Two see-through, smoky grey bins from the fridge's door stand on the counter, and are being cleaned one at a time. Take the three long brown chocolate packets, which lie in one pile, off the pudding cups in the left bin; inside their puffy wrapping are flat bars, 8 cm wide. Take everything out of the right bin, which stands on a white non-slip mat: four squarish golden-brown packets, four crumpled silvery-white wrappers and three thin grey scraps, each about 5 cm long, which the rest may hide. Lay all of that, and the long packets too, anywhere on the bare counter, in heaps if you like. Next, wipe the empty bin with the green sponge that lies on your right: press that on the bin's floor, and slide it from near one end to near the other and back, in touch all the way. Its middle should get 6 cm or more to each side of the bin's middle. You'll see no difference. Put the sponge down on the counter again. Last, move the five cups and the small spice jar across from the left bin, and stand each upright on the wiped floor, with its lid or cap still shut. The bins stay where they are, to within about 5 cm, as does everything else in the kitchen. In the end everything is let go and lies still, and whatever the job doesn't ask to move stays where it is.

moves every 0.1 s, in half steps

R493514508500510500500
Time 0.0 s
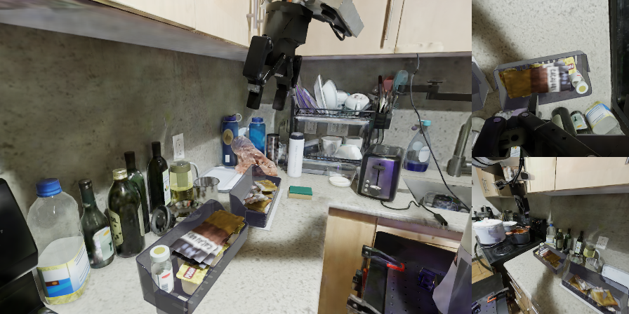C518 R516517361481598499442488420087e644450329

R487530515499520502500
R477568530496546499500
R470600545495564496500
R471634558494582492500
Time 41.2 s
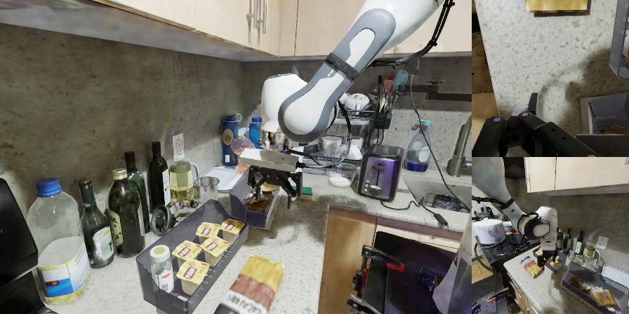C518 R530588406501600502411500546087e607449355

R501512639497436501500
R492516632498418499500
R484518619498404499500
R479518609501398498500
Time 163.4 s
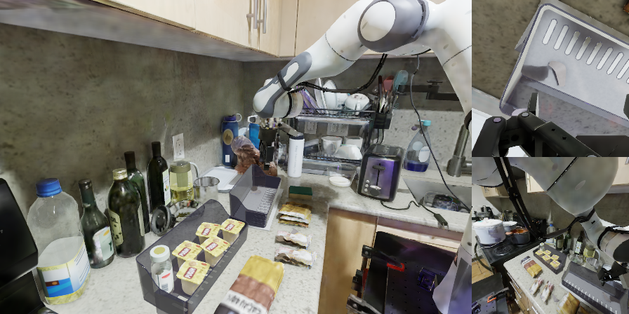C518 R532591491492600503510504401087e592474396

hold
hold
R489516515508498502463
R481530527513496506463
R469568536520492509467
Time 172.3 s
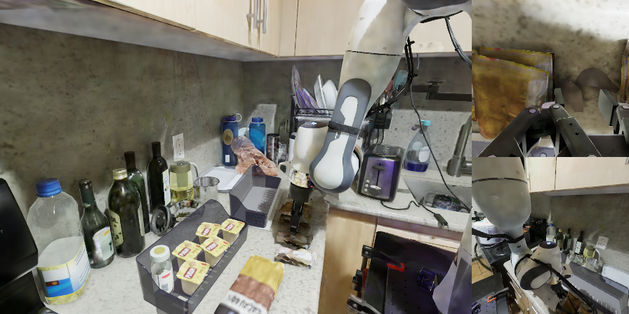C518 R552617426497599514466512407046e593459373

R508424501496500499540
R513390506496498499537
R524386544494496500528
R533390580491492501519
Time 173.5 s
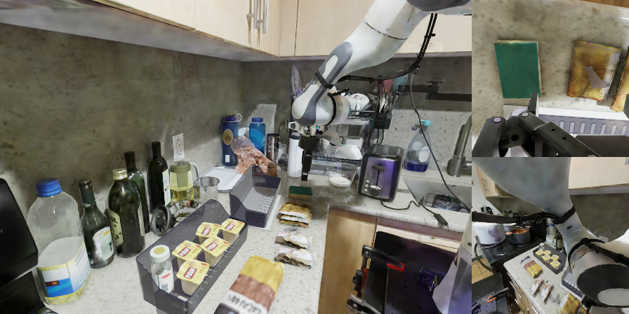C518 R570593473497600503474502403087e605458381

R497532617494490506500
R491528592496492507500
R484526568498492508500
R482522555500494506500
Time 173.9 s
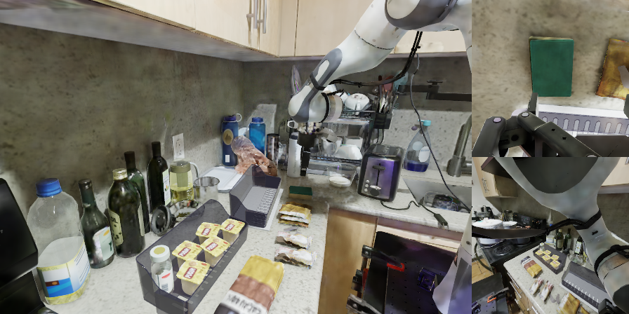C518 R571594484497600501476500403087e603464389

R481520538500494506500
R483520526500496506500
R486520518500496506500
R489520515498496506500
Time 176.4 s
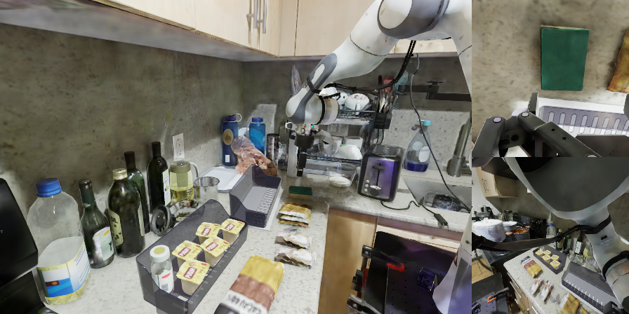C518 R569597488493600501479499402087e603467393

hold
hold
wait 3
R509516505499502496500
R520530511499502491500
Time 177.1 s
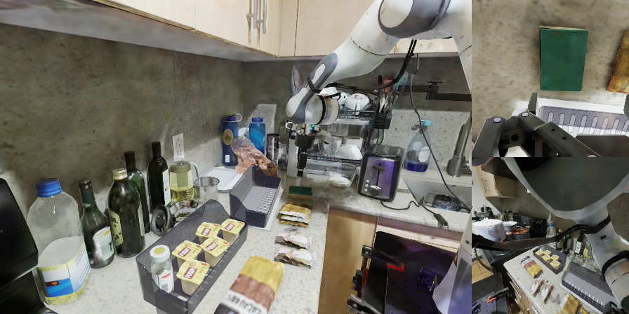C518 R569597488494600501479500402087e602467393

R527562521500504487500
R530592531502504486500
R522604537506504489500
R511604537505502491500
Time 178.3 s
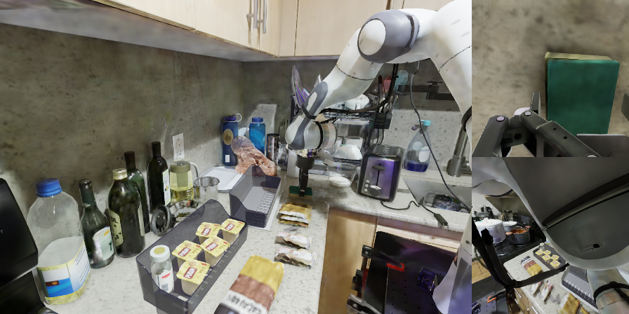C518 R574619490499600502478502402079e598478402

R498508506495502496460
R498508506495502496460
R499510504495502496460
R499510504495502496460
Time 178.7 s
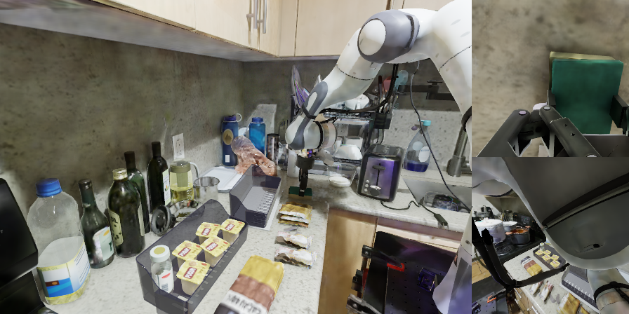C518 R574619490499600502478502402056e598478402

R499510504495502496460
R499510504495502496460
R501510504
R501508504
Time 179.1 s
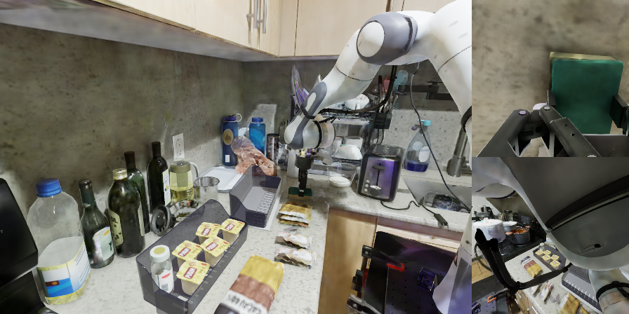C518 R574619490500600500477500403056e598479403

R501506504
R501508504
R501506503
R502486501
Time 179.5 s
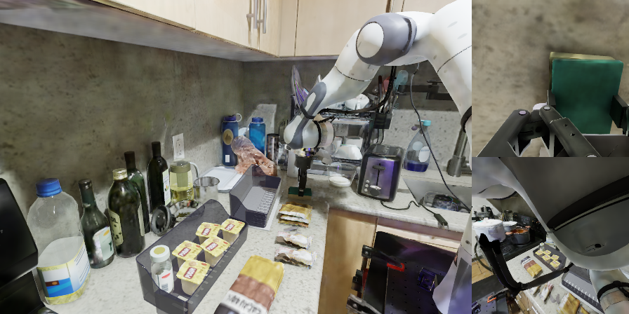C518 R574619490500600500477500403056e598479403

R503466499
R501420496498500499490
R501376490
R475354487498502499490
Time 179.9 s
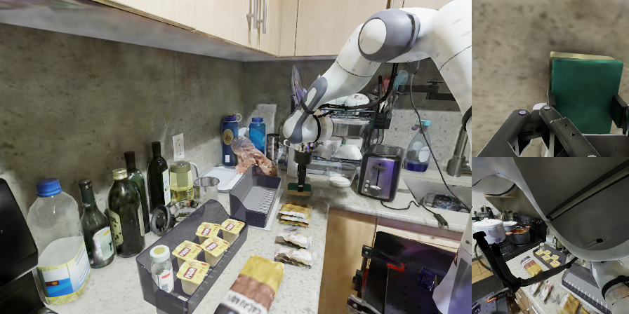C518 R573612492501600499477499403056e598477401

R449348483498504499490
R399388480500508500490
R361432482501510498490
R341474485501512498490
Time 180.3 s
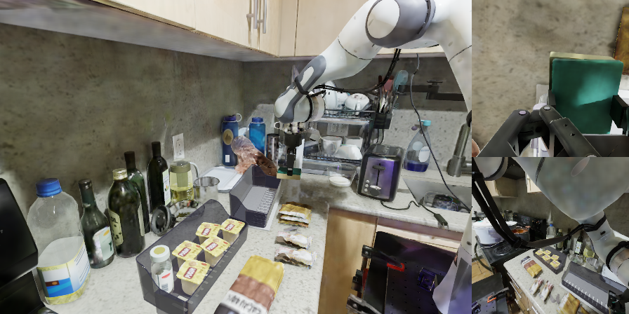C518 R557596490501600498473499404056e596472395

R335498490501512498490
R360528502502510501490
R386548513504508501490
R429578525506506502490
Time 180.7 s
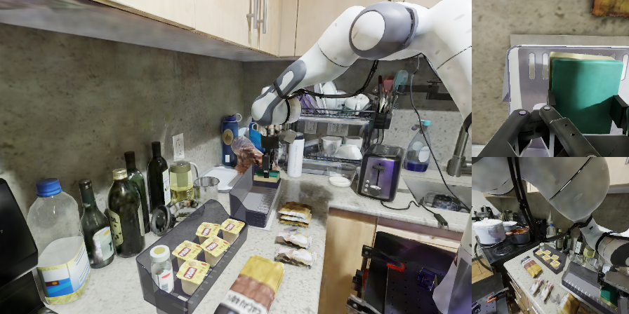C518 R536599488501600499468499405056e587478396

R455596534509504505490
R476592534509502505490
R486580529508500507490
R490558518504500506490
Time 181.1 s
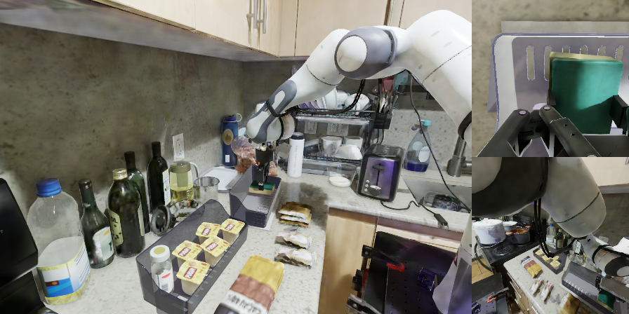C518 R533613490501600501467501406056e583487401

R494538511
R499530497499500504490
R504528487496500501490
R508528484494500500490
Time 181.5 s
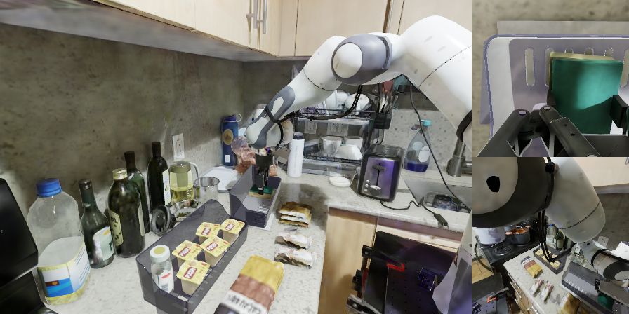C518 R533618491502600501467502406056e582490402

R509532480494500500490
R509532480494500500490
R509532480494500500490
R509532480494500500490
R509532480494500500490
R509530480494500500490
R509530480494500500490
R509530480494500500490
R509530480494500500490
R500528468495500503490
R492526455497500503490
R479524430499500504490
R468522405501500504490
R458522377500500506490
R455522355500500506490
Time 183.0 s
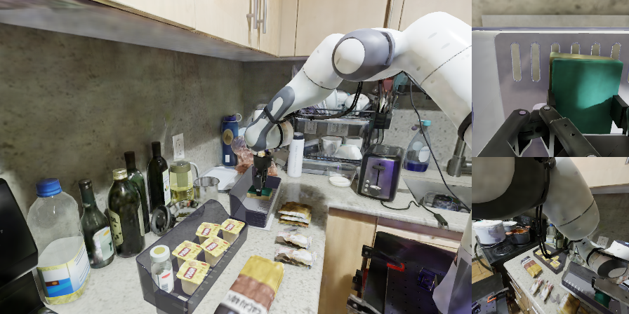C518 R530618486501600504467504406056e581487399

R459522343
R467524338
R471524333493500502490
R475524327491500501490
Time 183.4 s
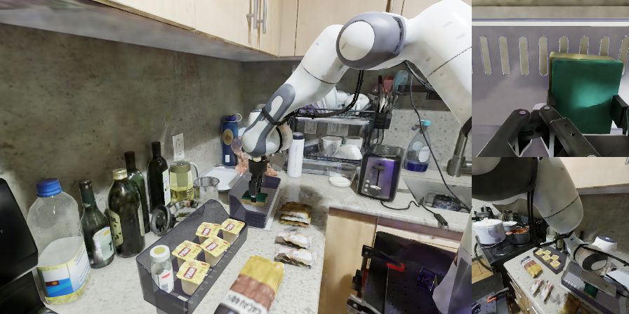C518 R523618472500600505467504406056e579481393

R478524331491500501490
R482524336494500500490
R490526351492500499490
R499526367491500497490
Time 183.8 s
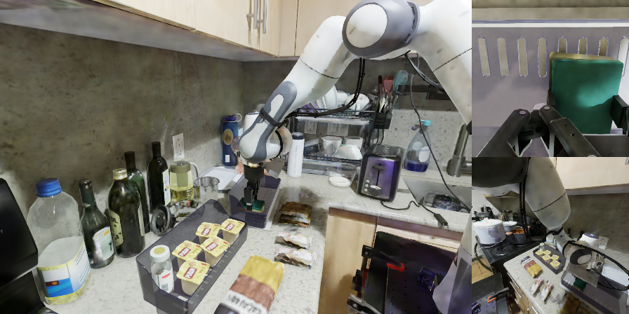C518 R519618457499600504467503406056e578477387

R512530386489500496490
R525532399487498494490
R527530416489498494490
R529530425489498494490
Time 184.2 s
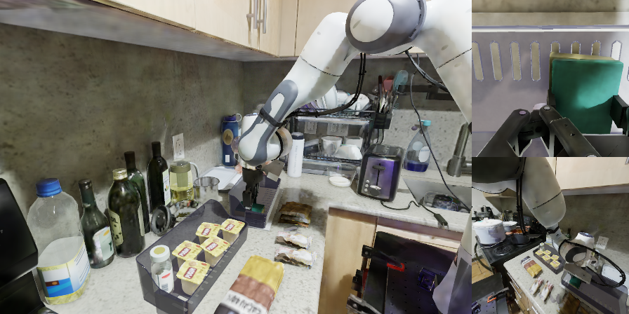C518 R518618452500600502467502406056e578476385

R529530432491498495490
R528530435491498495490
R528530435491498495490
R527530437491500495490
R527530437491500495490
R527530437491500495490
R529530438491500495490
R528530440491500495490
R535530459491500495490
R538530479491498495490
R547530509491498495490
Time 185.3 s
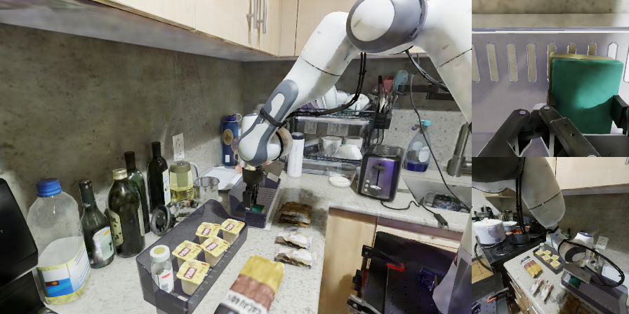C518 R518618451500600502467502406056e578475385

R556530540489498494490
R565532572491498495490
R567532596491498495490
R563534609494498498490
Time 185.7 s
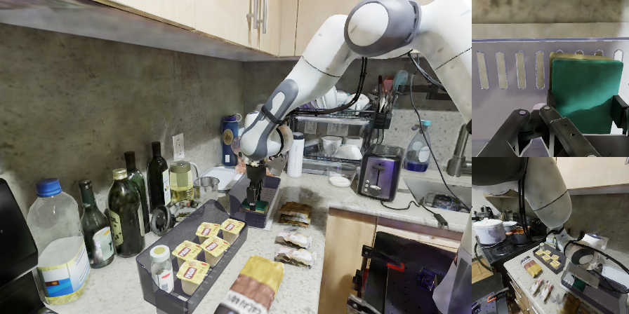C518 R522617457502600499466500406056e579477388

R555534613494498498490
R549536615
R547538619
R543538617
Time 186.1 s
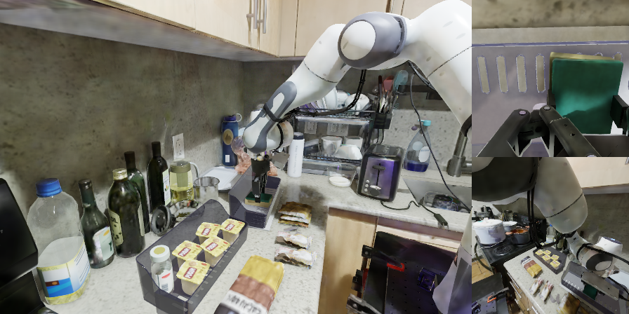C518 R529617474503600497465499406056e581483396

R540536614
R535536600
R529536585
R521534566501494503490
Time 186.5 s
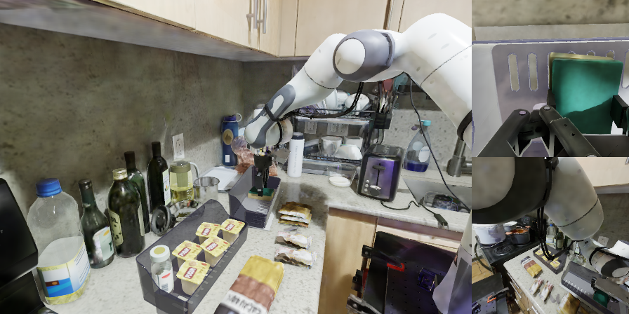C518 R532617486503600497465498406056e583489402

R515534551501494503490
R512532535501496503490
R511532525
R511532518
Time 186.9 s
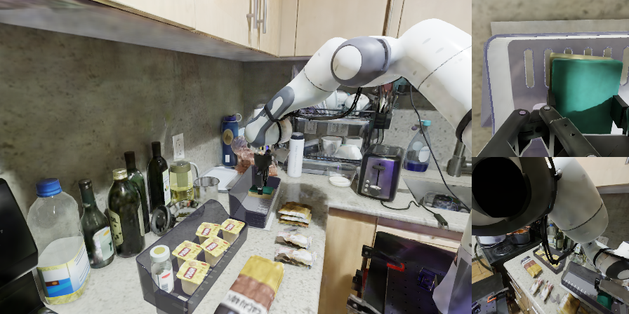C518 R532618490503600497465499406056e583491403

R511532516
R512532514
R512532514
R512532514
R512532514
R507512511504496506490
R503492509506496506490
R505448504506496506490
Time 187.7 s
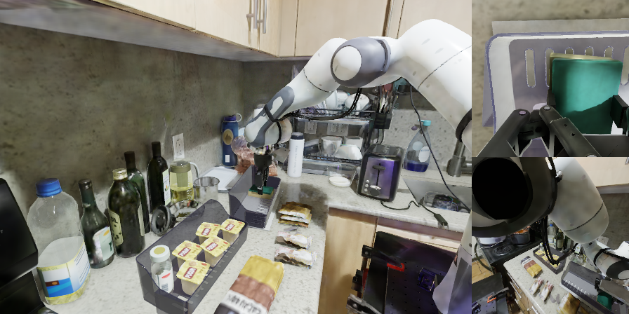C518 R532618490503600497465499406056e583491403

R508406496506496506490
R518372491504494506490
R529350482501494503490
R566370479499492502490
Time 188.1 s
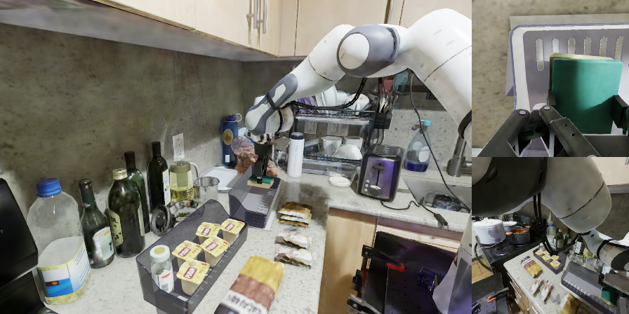C518 R532604493501600500465501406056e586485401

R596400483501488503490
R640438489505484504490
R671464493507482504490
R679490494509480505490
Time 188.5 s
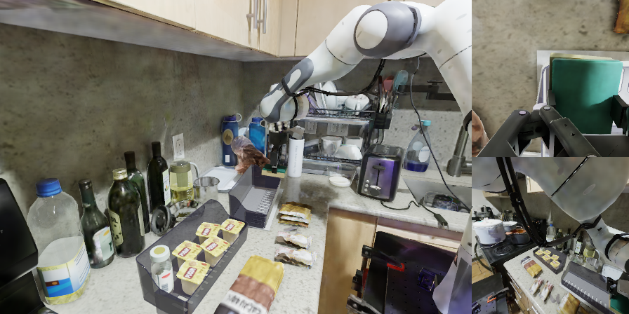C518 R550595495501600502469502405056e593476398

R676504490509480505490
R638540484507482504490
R600572483507484504490
R554590482507488504490
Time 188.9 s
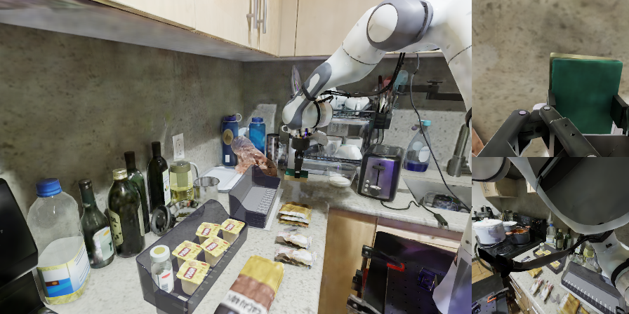C518 R571603496501600503474504404056e600473399

R520598485506490506490
R502584486503492505490
R496566486500494506490
R501542479496496505490
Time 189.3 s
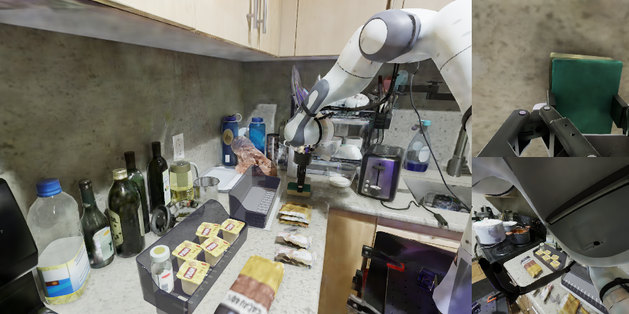C518 R573617493502600502476503403056e599478403

R506526477492496504490
R503508484494496504532
R502500488496496505532
R501498490498496506532
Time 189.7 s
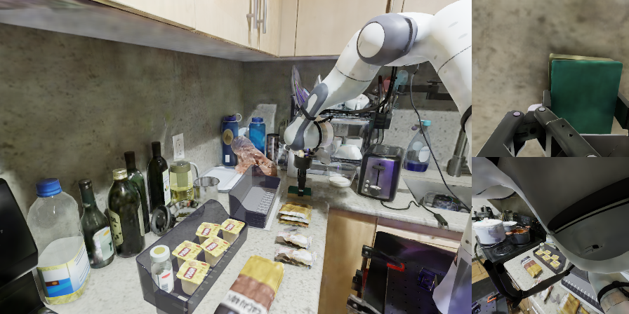C518 R574619491503600501476501403064e599480404

R501496492498496506524
R500494494498496506515
R500492494498496506506
R500492494498496506500
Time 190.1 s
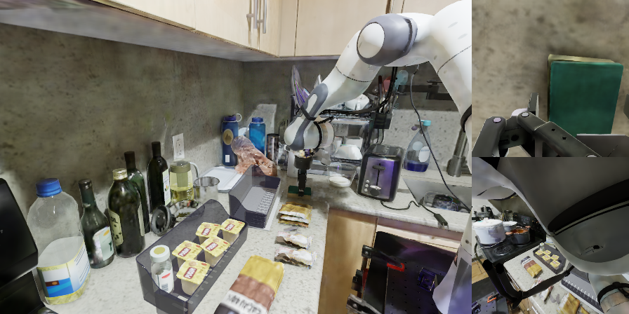C518 R574620491502600500476500403087e599480404

R500492494
R499492496
R499492496
R500492494
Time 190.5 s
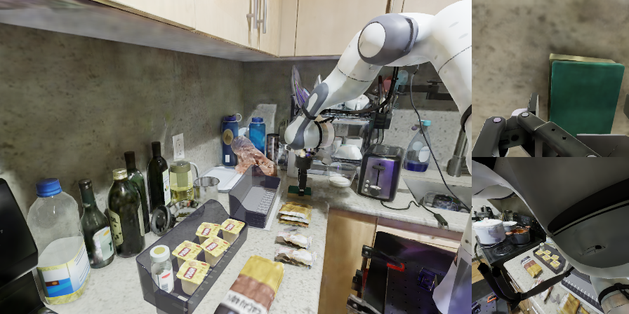C518 R574620491500600500478500403087e600480404

R500494494
R502496494
R502498494
R501500496
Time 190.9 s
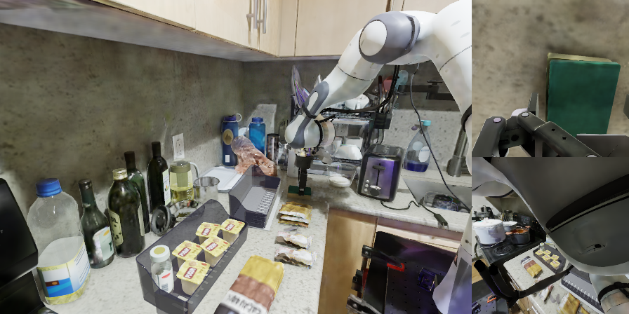C518 R574619490500600500478500403087e600479404

hold
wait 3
R500482500
R500464500
R501422496
